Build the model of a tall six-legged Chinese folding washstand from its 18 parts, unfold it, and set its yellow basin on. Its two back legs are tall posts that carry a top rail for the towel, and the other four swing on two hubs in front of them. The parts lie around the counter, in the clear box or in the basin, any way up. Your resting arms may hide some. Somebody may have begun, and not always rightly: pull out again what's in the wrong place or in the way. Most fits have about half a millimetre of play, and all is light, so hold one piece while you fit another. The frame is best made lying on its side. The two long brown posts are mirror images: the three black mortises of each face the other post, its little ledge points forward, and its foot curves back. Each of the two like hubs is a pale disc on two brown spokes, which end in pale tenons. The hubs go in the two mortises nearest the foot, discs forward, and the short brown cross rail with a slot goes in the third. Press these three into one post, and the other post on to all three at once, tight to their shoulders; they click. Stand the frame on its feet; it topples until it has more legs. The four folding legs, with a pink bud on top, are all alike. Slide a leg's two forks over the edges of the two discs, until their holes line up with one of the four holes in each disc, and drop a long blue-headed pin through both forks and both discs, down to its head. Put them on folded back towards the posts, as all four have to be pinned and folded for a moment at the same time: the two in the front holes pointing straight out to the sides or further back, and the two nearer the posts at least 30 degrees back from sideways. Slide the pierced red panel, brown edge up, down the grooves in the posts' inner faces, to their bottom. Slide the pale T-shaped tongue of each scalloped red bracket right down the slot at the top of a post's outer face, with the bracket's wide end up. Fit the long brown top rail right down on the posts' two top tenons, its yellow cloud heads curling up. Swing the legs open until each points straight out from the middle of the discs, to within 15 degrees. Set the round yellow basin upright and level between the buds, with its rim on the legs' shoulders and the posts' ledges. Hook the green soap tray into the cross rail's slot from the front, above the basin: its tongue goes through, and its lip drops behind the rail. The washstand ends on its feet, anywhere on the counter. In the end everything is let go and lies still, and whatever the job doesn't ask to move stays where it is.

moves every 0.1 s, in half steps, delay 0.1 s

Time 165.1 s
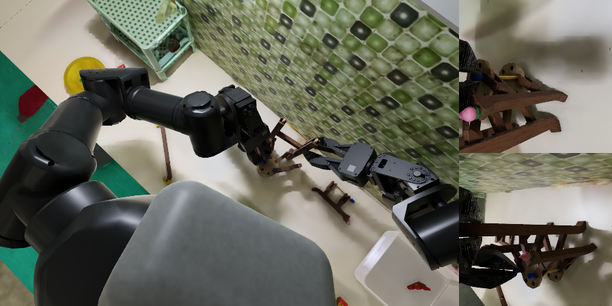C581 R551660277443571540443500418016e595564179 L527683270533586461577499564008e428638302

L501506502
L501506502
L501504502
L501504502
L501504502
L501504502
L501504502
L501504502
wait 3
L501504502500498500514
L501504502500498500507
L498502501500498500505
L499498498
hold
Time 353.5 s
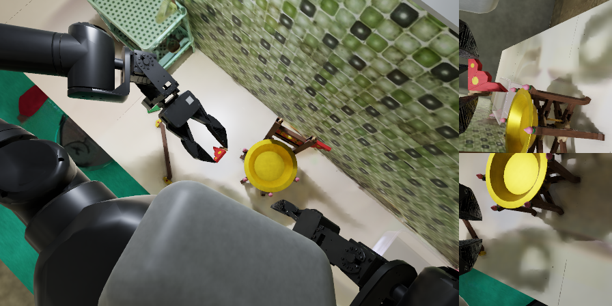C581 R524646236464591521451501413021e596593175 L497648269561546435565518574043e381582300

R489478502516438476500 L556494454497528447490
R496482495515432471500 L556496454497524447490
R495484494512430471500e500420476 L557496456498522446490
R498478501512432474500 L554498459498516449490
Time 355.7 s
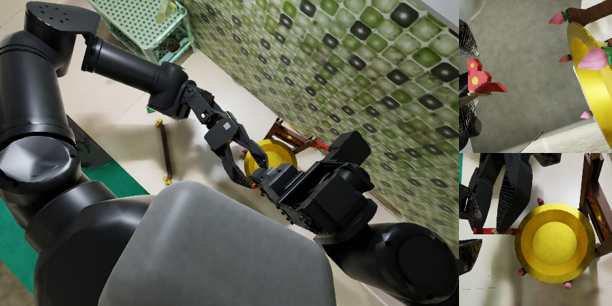C581 R517643252477597510563523425021e596570187 L519644253558498418575462554043e413609318

R494524500
R496518498e494480511
R499508498e495476507
R504502499
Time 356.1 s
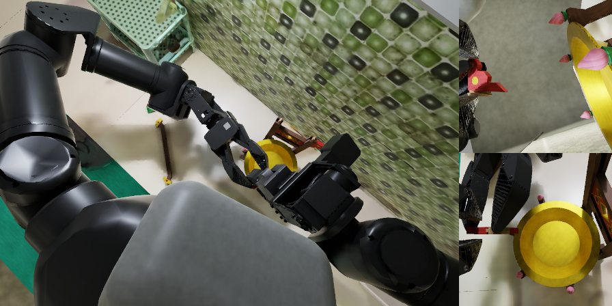C581 R516647252477597510563523426021e595569189 L519644253558498418575462554043e413609318

R501500502499502498480
R501500502499502498480
R501498502502500499486
R501498502502500499494
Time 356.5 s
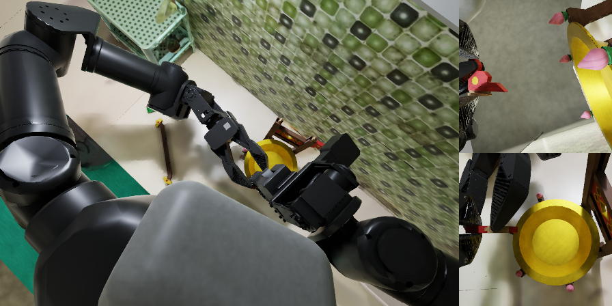C581 R516648252478597509563522425007e595568189 L519644253558498418575462554043e413609318

R501500502500500500494
R501500502500500500494
hold
hold
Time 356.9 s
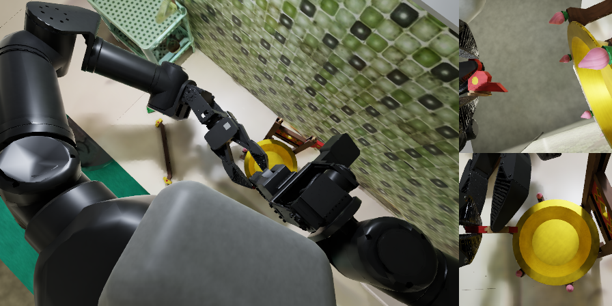C581 R516648252478597509563522425007e595568189 L519644253558498418575462554043e413609318

hold
hold
L500500500500500500514
L500500500500500500510
L500500500500500500508
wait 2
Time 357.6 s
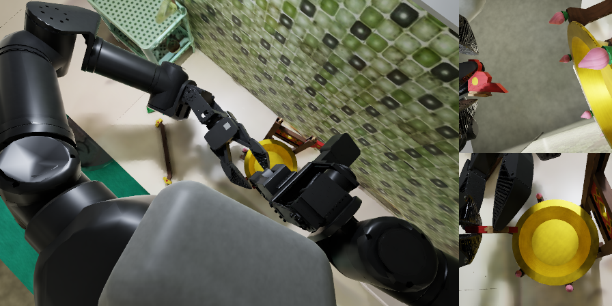C581 R516648252478597510563522425007e595567189 L519644253558498418575462554051e413608318

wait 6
L498500501
L497498503
L491498511
Re494474500 L486498520
Re493468501 L479498534500500503500
L474498543498498507500
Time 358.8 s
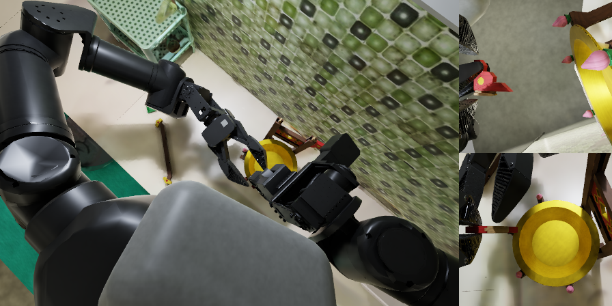C581 R516648252477597510563522425008e594566189 L517643255557498418576462554051e412607318

L480494544493496519500
L483488541486496530500
Re494478500 L492474533476494542508
Re493474501 L499470530471490552508
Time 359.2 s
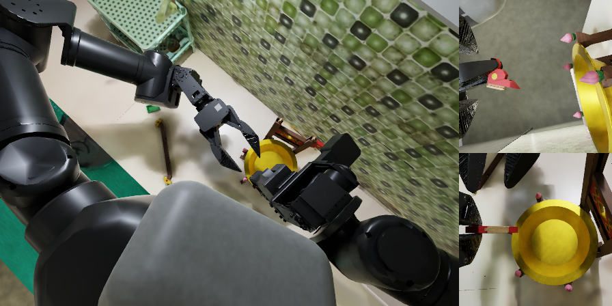C581 R516648252478597510563522425008e594563189 L514642264560502420579481558052e405601317

R504500499 L500462524468488554510
L500460524466488556506
L502460524466488553508
L505458527467486550506
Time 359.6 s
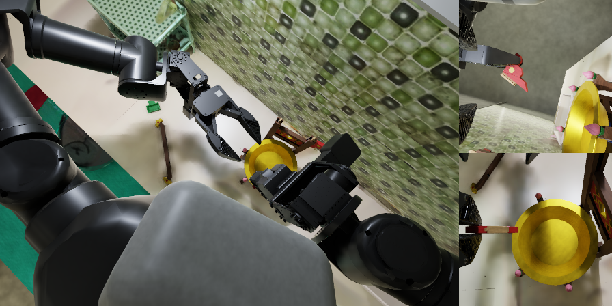C581 R517648252478597510563522425008e593560189 L514636270565508424571530564062e396592314

Re493480501 L505466527467482547508
Re493476501 L507474526468480546506
L505486524470478542508
L507492526472476538506
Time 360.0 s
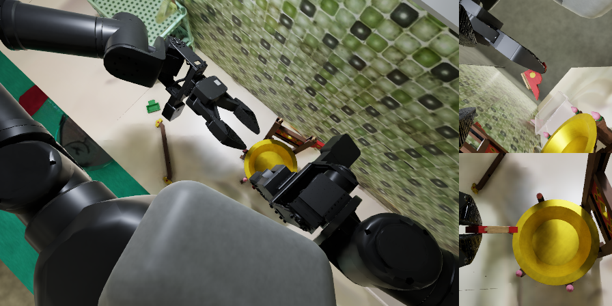C581 R516648252478597510563522425008e592558189 L515631275571513431544567559070e392588311

L507500526470474536508
L507502526469474535506
L505504527468472533508
Re493482501 L506504529466470532506
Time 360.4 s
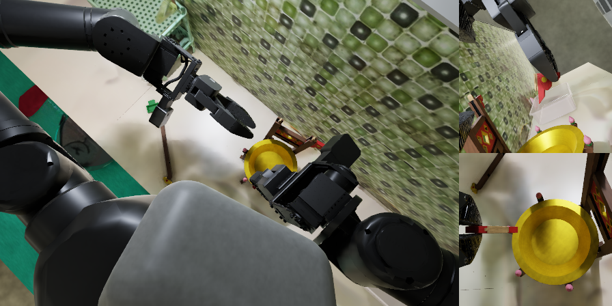C581 R517648252478597510563522425008e592557190 L517631280579519442513588546078e389586309

Re493480501 L505504527464470529508
R504498502 L504508523461470526506
L503510521460470524507
L503510521459470522505
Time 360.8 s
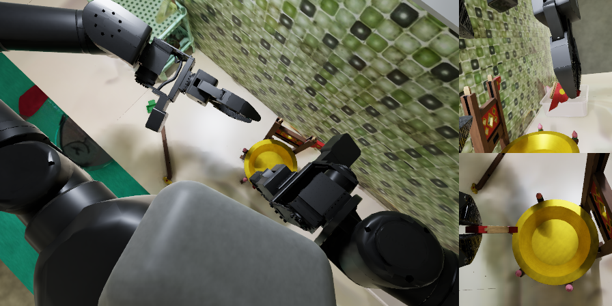C581 R517648252478597510563522425008e591555190 L519632286587521455487597520086e386585307

R501478507498506501494 L503510521456468519505
R502456514500512503494 L501510520455468518500
R505420533501522504494 L500510518454470514500
R506394540499528508494 L503510519454470511500
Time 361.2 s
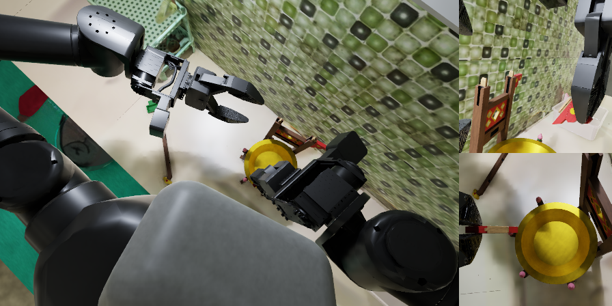C581 R516642253476597509557522421008e590553189 L520632291593521469473595484091e383585304

R507384554501536510494 L499516517455470509500
R508390562498544513494 L495518512458470510500
R509418572496552517494 L488524510462470509500
R508444580493558519494 L483528504466470506500
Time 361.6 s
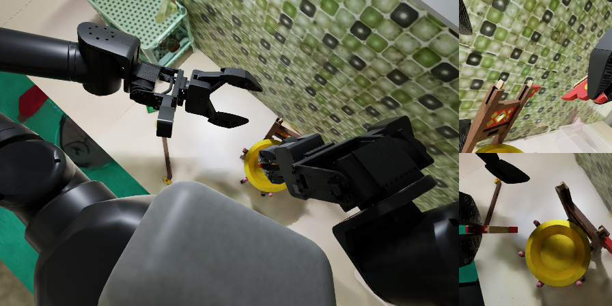C581 R518621264471595514530523407008e588547187 L520635296597519484475583450092e381584301

R508480586488564523494 L477534501473468502500
R507502594488568526494 L475536495482466500500e486506481
R509534587485564529494 L472536489488468495500e492512491
R507552584482560528494 L473532487492468491500
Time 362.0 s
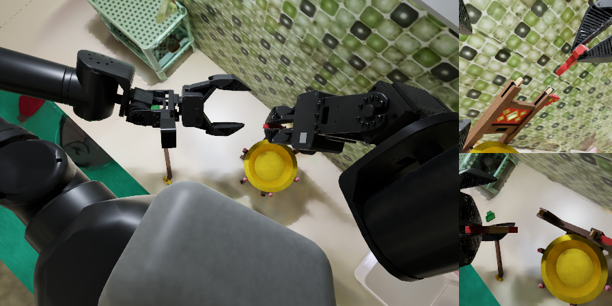C581 R520618282464590522480516403008e585546197 L516641298598518505490574434092e379584299

R508566564484548524494 L475536487492470491500
R506570547489536518494e508564543 L479534481492474491500
R507556520491520511494 L483530483493482492500
R498536504495506507494 L487524482495490494500
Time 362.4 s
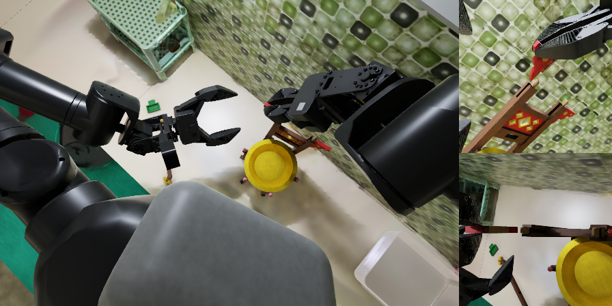C581 R522630294459587527449503414008e585555207 L511646297596510526511572431092e382588302

R501516502 L493516492497494497500
R503508500 L498510494
L499504498
hold
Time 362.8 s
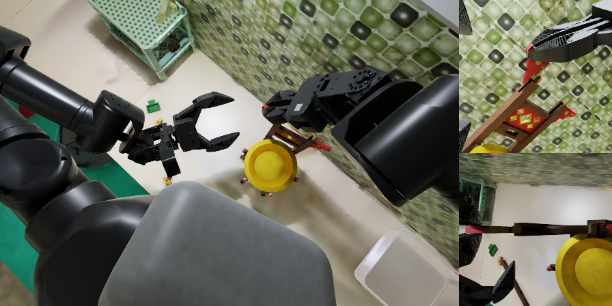C581 R521633294457586527448501414008e586559208 L510648296595508530516570431092e385591305

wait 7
R502502499
R503504497
R503506495499500498494
R503510495497500497494
R502510496
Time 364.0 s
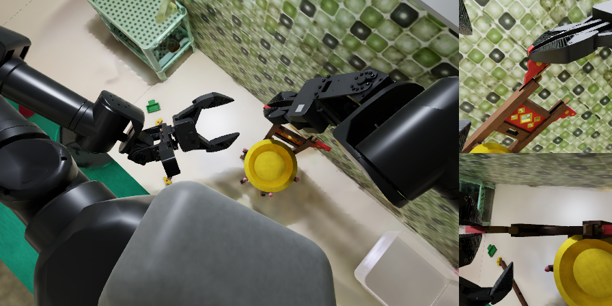C581 R523634294458587526448501415008e586559207 L510648296595509530515570431092e385591305

R500508497
R500508500
R500510500
R500512500
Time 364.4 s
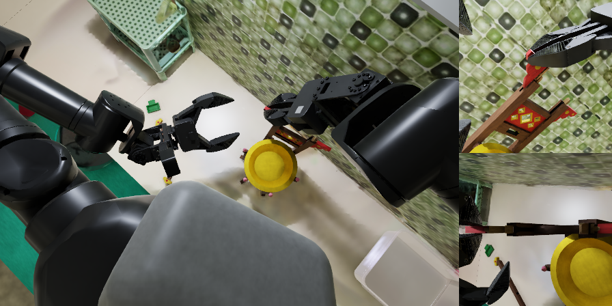C581 R523635294458587526448500415008e586559208 L510648296595509530515570431092e385591305

R500510500
R499508498
R499506498
R499506498
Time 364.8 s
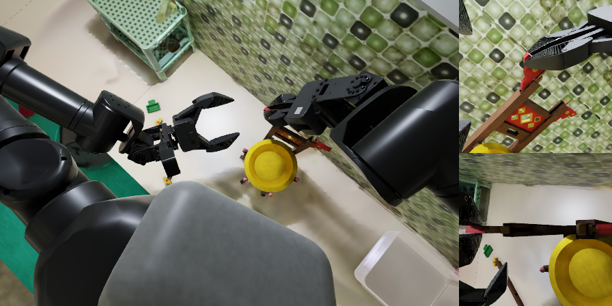C581 R523636294458587526448500415008e586560208 L510648296595509530515570431092e385591305

hold
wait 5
R500504500
R500506500
R500512500
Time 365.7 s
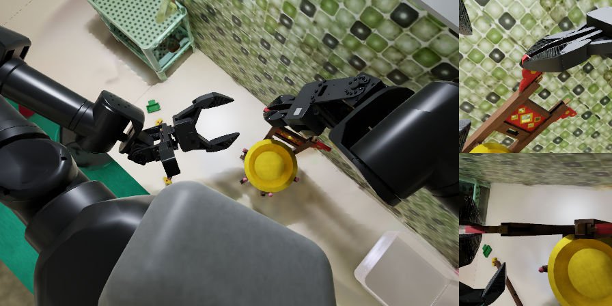C581 R523637294459587526448501415008e586560208 L510648296595509530515570431092e385591305

R500516500499500498494
R500518497
R502518499
R500516500
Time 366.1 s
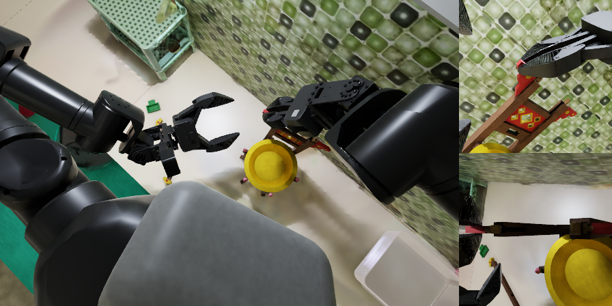C581 R523640294459588526448501415008e586562209 L510648296595509530515570431092e385591305

R500512500
R500508500
R500506500
hold
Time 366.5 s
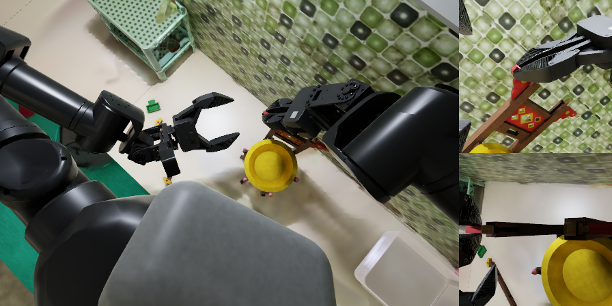C581 R523642294459588526448500415008e586563209 L510648296595509530515570431092e385591305

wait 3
R502500499499500498520
R502500499499500498520
R500500500500500500517
R500496503500500500507
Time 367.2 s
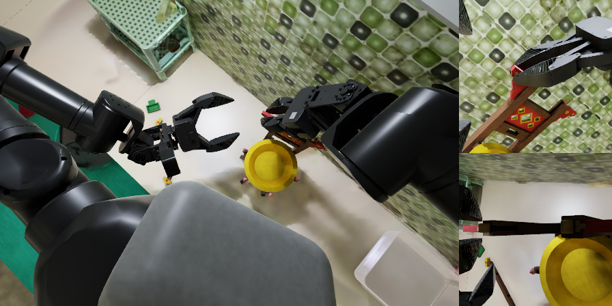C581 R523643293460588525448500415022e586563209 L510648296595509530515570431092e385591305

hold
hold
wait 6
R503492497
R506486495
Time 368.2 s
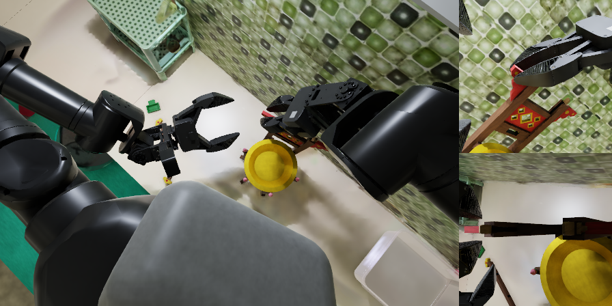C581 R523643293460588525448500415025e586562209 L510648296595509530515570431092e385591305

R512470492
R516460488
R524442488 L489508499501502507500
R527432482 L479518500502504514500
